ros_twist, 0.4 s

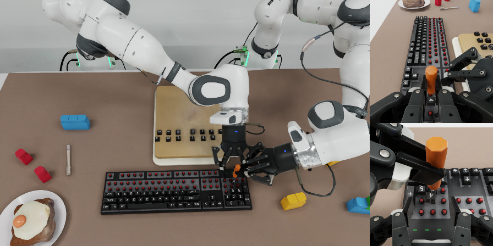R 680 155 59, 75 -1 -66, -1 -100 0, 56. L 696 160 127, -1 -84 -54, -100 2 0, 14. Camera 1059 -31 876, -58 4 -81, 4 100 2

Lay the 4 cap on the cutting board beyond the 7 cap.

right_twist: {linear: {x: 0.012, y: -0.002, z: -0.001}, angular: {x: 0.00, y: 0.00, z: 0.00}}
right_gripper: {position: 0.057}
left_twist: {linear: {x: 0.001, y: 0.001, z: -0.001}, angular: {x: 0.00, y: 0.00, z: 0.00}}
left_gripper: {position: 0.000}
